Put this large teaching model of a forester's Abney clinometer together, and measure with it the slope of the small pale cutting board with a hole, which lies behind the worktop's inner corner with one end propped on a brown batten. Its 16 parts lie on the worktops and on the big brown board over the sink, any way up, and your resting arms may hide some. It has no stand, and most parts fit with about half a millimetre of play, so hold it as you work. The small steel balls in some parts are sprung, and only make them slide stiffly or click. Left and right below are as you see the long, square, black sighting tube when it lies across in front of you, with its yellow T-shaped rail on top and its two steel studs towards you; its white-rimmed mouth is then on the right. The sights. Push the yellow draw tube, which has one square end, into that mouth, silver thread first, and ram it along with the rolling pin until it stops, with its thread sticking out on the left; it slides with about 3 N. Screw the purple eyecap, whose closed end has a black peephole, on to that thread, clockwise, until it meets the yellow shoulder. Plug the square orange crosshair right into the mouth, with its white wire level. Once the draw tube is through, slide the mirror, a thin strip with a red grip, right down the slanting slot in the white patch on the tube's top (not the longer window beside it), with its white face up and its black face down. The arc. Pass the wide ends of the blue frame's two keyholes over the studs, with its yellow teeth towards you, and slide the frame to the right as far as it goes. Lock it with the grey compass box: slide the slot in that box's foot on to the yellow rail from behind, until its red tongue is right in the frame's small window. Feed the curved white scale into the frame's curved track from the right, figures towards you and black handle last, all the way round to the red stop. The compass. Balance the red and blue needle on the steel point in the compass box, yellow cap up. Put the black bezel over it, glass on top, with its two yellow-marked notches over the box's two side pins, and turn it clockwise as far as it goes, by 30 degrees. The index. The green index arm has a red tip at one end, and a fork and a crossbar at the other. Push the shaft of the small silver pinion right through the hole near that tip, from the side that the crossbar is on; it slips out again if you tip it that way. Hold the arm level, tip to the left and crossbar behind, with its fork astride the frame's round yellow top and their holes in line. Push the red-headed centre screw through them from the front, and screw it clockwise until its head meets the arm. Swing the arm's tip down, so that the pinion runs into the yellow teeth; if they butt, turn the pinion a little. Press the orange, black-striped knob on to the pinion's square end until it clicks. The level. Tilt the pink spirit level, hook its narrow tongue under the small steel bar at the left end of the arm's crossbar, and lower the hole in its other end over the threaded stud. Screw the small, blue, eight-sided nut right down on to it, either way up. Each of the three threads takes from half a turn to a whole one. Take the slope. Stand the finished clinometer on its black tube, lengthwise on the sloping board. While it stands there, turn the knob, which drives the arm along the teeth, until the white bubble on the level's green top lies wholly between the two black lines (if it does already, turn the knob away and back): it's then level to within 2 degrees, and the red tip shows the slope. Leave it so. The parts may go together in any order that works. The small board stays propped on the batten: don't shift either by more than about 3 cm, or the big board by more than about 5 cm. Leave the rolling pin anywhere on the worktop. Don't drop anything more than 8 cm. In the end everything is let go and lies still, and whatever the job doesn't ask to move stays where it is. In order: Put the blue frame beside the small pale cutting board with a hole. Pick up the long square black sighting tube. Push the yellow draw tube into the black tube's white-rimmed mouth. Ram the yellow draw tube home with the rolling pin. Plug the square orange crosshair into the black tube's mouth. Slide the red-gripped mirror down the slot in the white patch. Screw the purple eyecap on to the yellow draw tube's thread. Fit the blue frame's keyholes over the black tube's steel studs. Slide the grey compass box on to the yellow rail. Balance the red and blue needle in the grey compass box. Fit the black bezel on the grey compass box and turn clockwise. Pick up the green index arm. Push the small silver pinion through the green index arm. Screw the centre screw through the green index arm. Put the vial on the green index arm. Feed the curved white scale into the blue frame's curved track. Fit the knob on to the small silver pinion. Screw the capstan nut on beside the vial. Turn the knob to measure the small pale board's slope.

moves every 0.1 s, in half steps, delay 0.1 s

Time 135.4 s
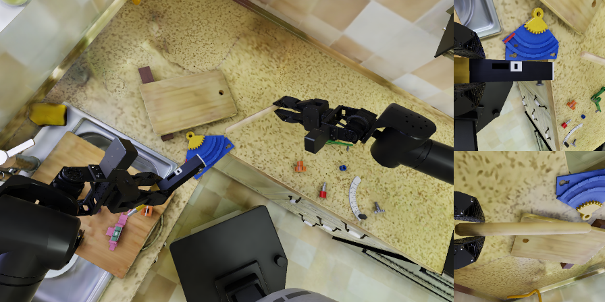C576 R563672324444570544466432565019e659592241 L481665256563577508556462426032e425597175

R515504510492504497490
R518506510491504496490
R519508511489504495490
R523508516489504495490
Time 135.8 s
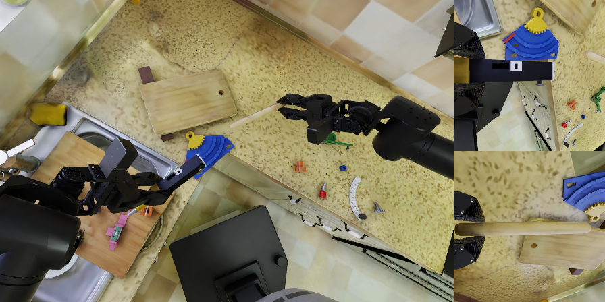C576 R567674326447575540466438571019e658592242 L481665256563577508556462426032e425597175

R523508513489504495490
R524508514489506495490
R515504510492504497490
R518506510491504496490
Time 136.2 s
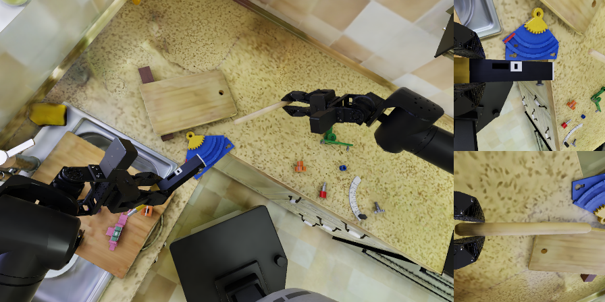C576 R572675328451579536467445577019e657592244 L481665256563577508556462426032e425597175

R520508509488504496490
R524506511488506496490
R525508513489506495490
R525508513489506495490
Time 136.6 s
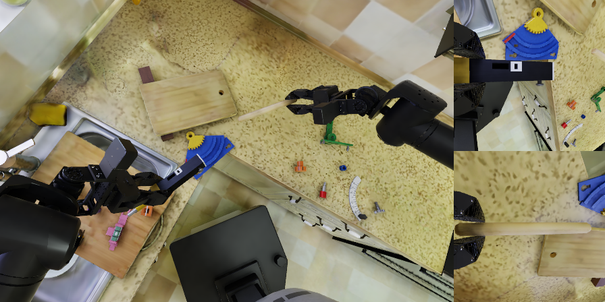C576 R577677330455584530468453582019e655592245 L481665256563577508556462426032e425597175

R518506510491504496490
R519504508491504496490
R522506508489504498490
R525506510488506496490
